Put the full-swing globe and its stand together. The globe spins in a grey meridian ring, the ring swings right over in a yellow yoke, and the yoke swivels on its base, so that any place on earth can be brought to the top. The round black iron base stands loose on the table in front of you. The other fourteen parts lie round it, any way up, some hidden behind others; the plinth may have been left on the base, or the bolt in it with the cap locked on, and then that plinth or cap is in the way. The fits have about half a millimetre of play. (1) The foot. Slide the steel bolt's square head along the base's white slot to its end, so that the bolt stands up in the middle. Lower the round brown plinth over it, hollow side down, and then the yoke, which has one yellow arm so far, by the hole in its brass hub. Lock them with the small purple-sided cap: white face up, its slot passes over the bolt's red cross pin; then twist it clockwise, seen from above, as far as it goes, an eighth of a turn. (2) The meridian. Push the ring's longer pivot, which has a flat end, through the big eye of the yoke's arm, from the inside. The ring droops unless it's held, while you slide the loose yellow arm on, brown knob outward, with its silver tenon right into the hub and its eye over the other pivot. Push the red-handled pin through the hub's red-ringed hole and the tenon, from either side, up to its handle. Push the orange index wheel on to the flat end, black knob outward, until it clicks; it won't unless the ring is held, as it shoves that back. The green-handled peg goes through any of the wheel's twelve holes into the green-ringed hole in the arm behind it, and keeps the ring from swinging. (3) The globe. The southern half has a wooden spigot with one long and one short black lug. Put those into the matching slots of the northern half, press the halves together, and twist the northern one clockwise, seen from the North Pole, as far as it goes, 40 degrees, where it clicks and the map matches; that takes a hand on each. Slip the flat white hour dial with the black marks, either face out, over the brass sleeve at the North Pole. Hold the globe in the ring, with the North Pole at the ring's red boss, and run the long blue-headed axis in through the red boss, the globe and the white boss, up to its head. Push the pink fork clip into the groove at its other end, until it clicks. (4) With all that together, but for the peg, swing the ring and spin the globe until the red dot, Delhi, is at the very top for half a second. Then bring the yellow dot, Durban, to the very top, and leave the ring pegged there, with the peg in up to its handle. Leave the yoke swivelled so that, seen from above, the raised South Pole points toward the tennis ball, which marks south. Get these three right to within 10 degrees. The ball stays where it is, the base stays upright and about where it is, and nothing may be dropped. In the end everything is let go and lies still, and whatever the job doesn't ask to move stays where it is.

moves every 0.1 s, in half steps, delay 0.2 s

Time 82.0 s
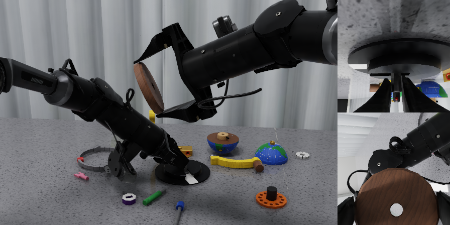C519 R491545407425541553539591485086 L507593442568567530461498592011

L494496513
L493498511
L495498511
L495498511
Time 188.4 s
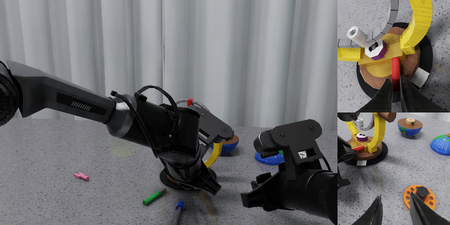C519 R539585402474541588594492532028 L507594426511567573577541451008

R487486508498496500500
R474472518498492502500
R469466522498492502500
R471466522498492500500
R476470519498492498500
R478470517498492498500
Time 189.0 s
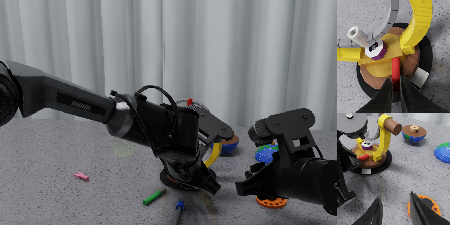C519 R536581406471540587594493534028 L507594427511567573577541451008

R478468517498494498500
R482466519
R484466518497496496500
R484466518
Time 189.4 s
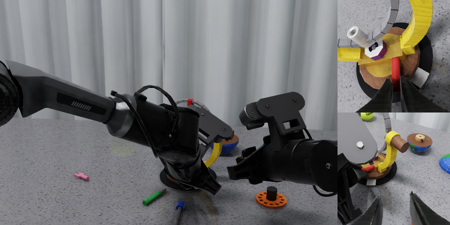C519 R533577409469541586592492537028 L507594427511567573577541451008

R489476512
R493486505
R496492499
R496492499
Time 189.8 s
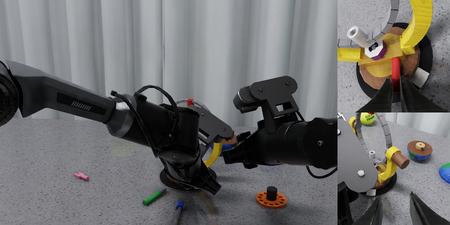C519 R532573412469542585592491538028 L507594427511567573577541451008

R496492499
R496490499
R496494499
R497494496
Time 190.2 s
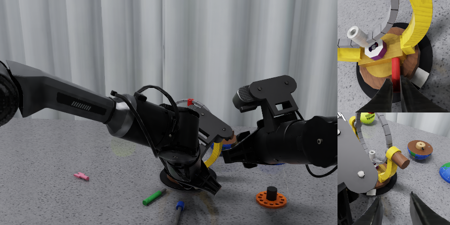C519 R532573412469543585592491538028 L507594427511567573577541451008

R498496498
R500496498
R500494498
R500496498
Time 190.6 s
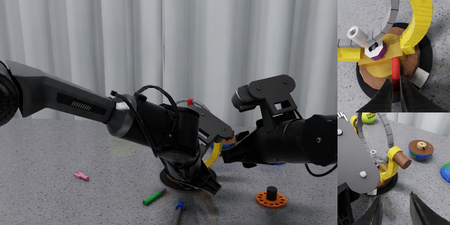C519 R531572412468543584592491539028 L507594427511567573577541451008

R500496500
R500496500
hold
R512486498500504500500 L500498498502500502514
R526478498498508500500 L500500498500500502514
R540468495494512499500 L487484496500500500510
R552464493492514499500 L474472489
R561460486490518499500 L466466487
R566458479490520499500 L466468485
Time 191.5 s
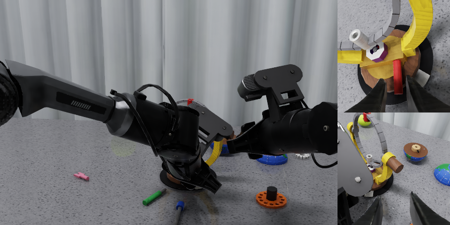C519 R535568411471544585593491536028 L507593427511566574577542451021

R552472483490516499500 L472484486
R554474478490516499500 L498500482496500499513
R559472472490518499500 L521510477493504493513
R558470468490518499500 L533514475492506489506
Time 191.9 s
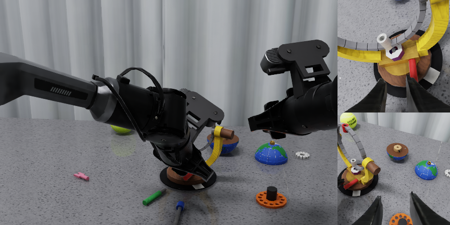C519 R543560408479547586596493528028 L503586426513565575577541451024

R557468460488520500500 L549512471490508483500
R558470454486520500500 L562512467489510479500
R555476456486520500500 L562512465489510479500
R554480452488520500500 L573512460489512475500
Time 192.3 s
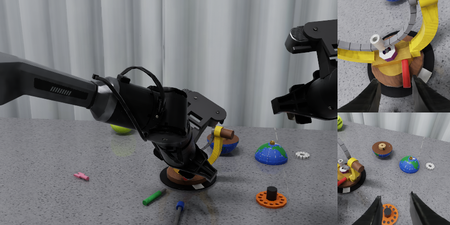C519 R552552402487550586598494518028 L506587425516566573578537449033

R551482448486520500500 L584510452486514472500
R539492462488516500500 L571508458489512477500
R530498470490512499500 L575506455487514476500
R527504474490512499500 L580504453484514472500
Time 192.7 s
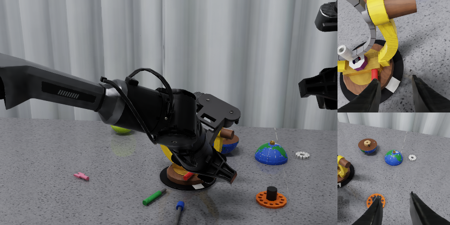C519 R560545393496552585600495508028 L516587420527567569579526444033

R525504476490512499500 L586502450484514470500
R518508487490508499500 L584502452486514472500
R514512498492506499500 L575504459486512474500
R509516505492504499500 L566504465487512478500
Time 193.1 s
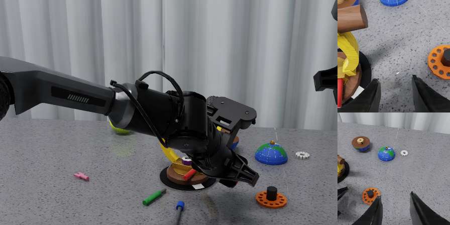C519 R563543388500554584600495503028 L526588416538567564578515439033

R505516507492502499500 L558500468487510480500
R505516507492502499500 L546496469490508483500
R505516507492502499500 L541498474492508485500
R505516507494502499500 L537500479492508485500
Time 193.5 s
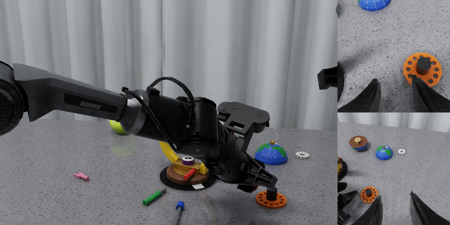C519 R564542387501554584600496502028 L534590414545566560576507436033

R503512508 L538500481492508485500
R503510506 L538500483492506485500
R501508504 L536498485492506485500
R500504502 L536498485492504485500
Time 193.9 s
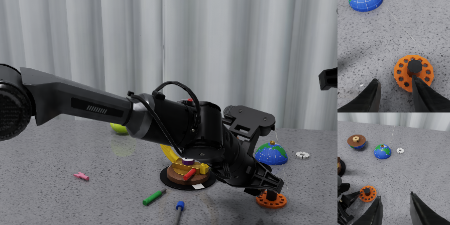C519 R565543387502555583600495501028 L537591413547566559575505434033

L530494484492504487500
L524490485494504487500
L520488483494504489500
L520488483494504489500
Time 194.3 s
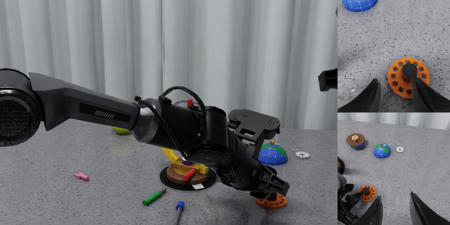C519 R565543387502556583600495500028 L539593414549565558575503434033

L520488483494504489500
L518488483494504489500
L516488486495504491500
L511490488497502492500
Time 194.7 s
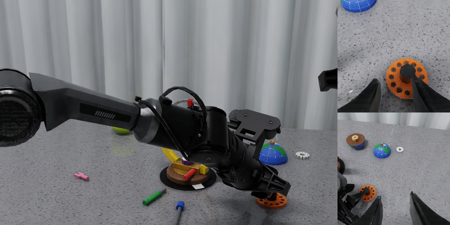C519 R565543387502556583600495500028 L540593413550565557575502434033

L507492491
L505492493
L501494496
L500496498
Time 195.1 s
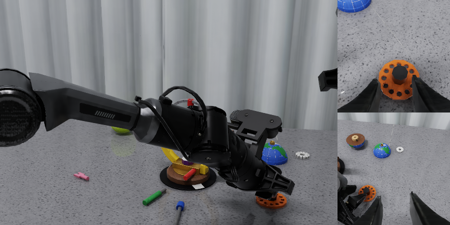C519 R565543387502556583600495500028 L541592412552564556574497433033

hold
hold
hold
hold
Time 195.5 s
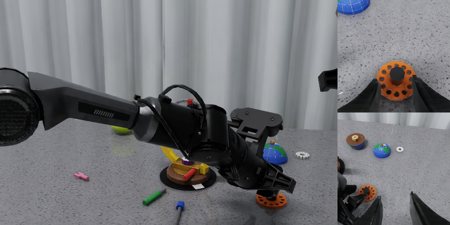C519 R565543387502556583600495500028 L542591412553564556574497433033

L497506476494514501500
L493510452488526500500
L491502435489538495500
L488494429490542487500
